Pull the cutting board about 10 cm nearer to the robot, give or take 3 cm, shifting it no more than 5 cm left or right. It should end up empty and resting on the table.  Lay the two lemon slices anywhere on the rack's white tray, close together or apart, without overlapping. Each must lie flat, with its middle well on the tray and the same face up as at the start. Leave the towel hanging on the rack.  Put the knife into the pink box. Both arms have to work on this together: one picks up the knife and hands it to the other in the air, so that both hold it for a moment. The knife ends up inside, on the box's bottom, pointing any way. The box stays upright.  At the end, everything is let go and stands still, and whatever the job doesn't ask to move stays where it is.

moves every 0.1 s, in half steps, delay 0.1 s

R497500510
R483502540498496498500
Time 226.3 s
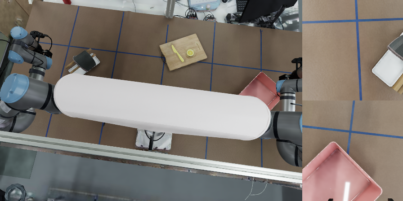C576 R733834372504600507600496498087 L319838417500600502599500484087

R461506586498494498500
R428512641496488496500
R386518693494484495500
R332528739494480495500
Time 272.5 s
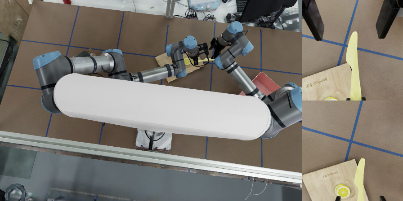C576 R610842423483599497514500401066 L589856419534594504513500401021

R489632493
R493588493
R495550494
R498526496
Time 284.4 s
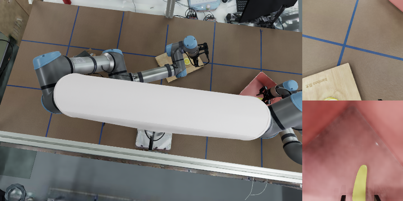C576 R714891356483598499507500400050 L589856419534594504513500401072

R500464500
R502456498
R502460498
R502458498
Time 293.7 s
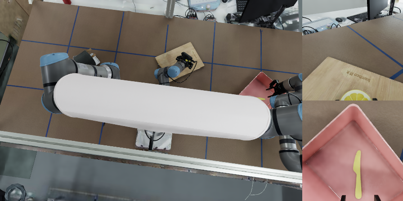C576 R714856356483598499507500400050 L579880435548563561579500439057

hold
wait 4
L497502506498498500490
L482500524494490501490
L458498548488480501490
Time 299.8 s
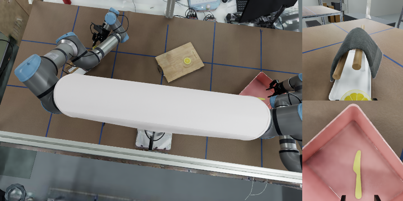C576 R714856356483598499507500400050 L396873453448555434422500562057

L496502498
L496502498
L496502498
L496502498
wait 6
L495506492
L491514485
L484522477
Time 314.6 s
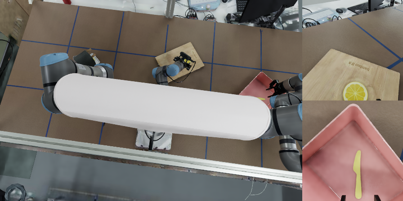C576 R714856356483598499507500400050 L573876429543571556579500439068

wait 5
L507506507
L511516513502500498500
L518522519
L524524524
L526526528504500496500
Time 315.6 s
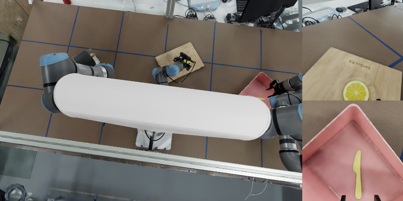C576 R714856356483598499507500400050 L574879430543570556579500439068

L524524528
L524524528506500495500
L524524528506500495500
L524524526506500495500
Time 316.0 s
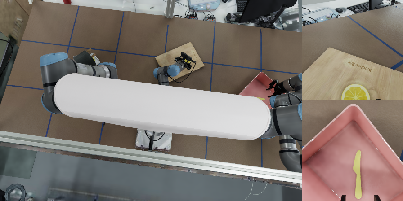C576 R714856356483598499507500400050 L577883433544569557579500439068

L522522526
L518516521
L516514519
L514512517
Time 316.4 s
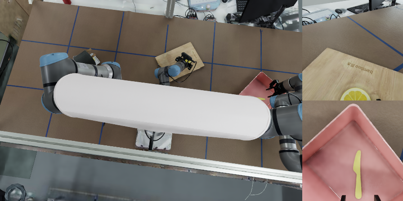C576 R714856356483598499507500400050 L579886435545568558579500439068

L511512515
L511512513
L509506511
L507502509
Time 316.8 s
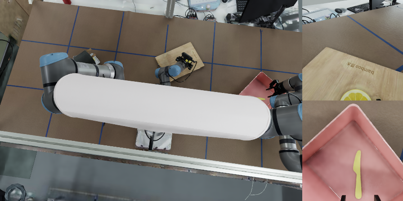C576 R714856356483598499507500400050 L580889436545568558579500439068

L505498508502500500467
L505496506502500500467
L502494504502500500467
L502494504
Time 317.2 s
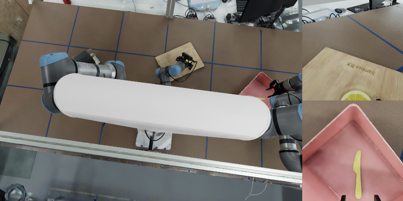C576 R714856356483598499507500400050 L580889437545567559579500439057

L500492502500500500478
L500492502500500500478
L500494502500500500478
L500494502
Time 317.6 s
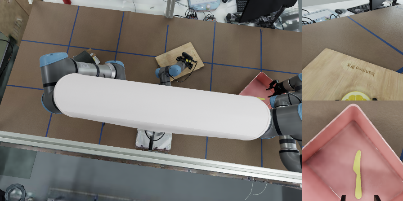C576 R714856356483598499507500400050 L580888437545567559579500439057

L500496502
L500496502
L500496502
L500484502
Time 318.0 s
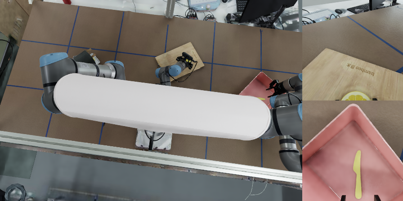C576 R714856356483598499507500400050 L580888437545567559579500439057

L500472502
L500460504
L500452504
L501452506
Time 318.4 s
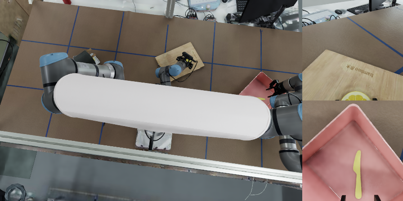C576 R714856356483598499507500400050 L580885437545567559579500439057

L500464504
L500474504
L500484504
L500490504
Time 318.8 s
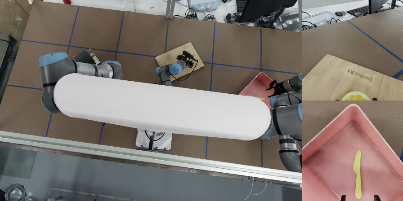C576 R714856356483598499507500400050 L580882437545567559579500439057

L500492504
L500494504
L500494504
L500496504
L498496504
L498496504
L498496504
L500496504
L500496504
L500496504
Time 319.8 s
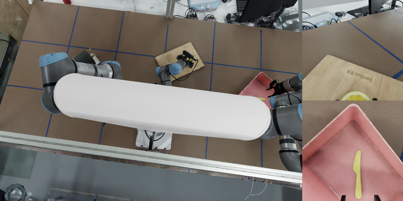C576 R714856356483598499507500400050 L580881437545567559579500439057

L500496504
L496496504
L483498508500496498490
L461500511498492496490
L431502516497484494490
L399502519497478492490
L369498521497474490490
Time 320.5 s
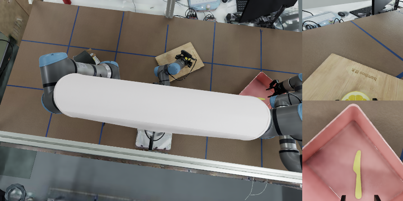C576 R714856356483598499507500400050 L575881438544567560582499442057

L339492522497468488490
L313480520497464486490
L289466518497460484490
L268450512496458482490
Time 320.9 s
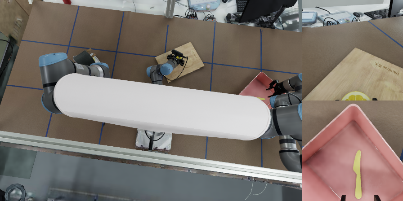C576 R714856356483598499507500400050 L555881441539566564588494454057

L252430505496456480490
L306440503499466484490
L299424497498466482490
L294410490498466482490
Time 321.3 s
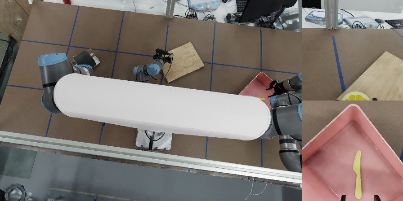C576 R714856356483598499507500400050 L529874441532564569594487469057

L276388483500462480490
L322406485501470484490
L316392480501468484490
L317382476503470484490
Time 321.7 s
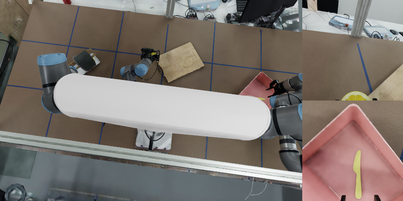C576 R714856356483598499507500400050 L505862440527562573596480482057

L311368470503468484490
L312358466502468482490
L326360465503470484490
L349370467503474486490
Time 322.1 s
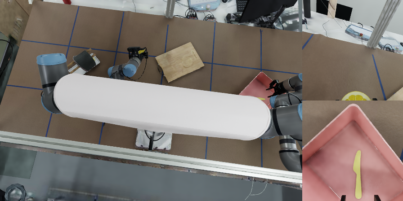C576 R714856356483598499507500400050 L482847436521560577596473495057

L379390470503480488490
L412418478503486490490
L444446485501490494490
L469468493502494496490
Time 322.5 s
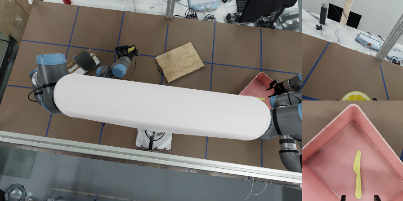C576 R714856356483598499507500400050 L468835433518558579595468502057

L486482497
L494490499
L498494500
hold
